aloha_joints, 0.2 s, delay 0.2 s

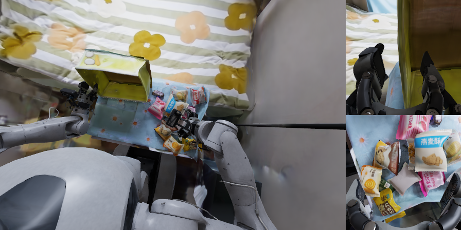R joints -111 -24 104 -129 -28 -42 54, 281 -221 216, 18 58 -80, 96 -29 0, 121. L joints 66 -36 -9 -89 6 29 65, 403 306 126, 100 -4 0, -4 -100 6, 52. Camera 215 -202 868, 14 3 -99, 19 -98 0
[1.160, -0.626, -0.153, -1.545, 0.112, 0.505, 1.134, 0.43, -1.943, -0.415, 1.820, -2.254, -0.484, -0.734, 0.940, 1.00]

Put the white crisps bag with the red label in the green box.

[1.208, -0.600, -0.146, -1.587, 0.109, 0.522, 1.191, 0.46, -0.866, -0.277, 0.757, -1.793, -0.666, -1.002, 0.636, 1.00]
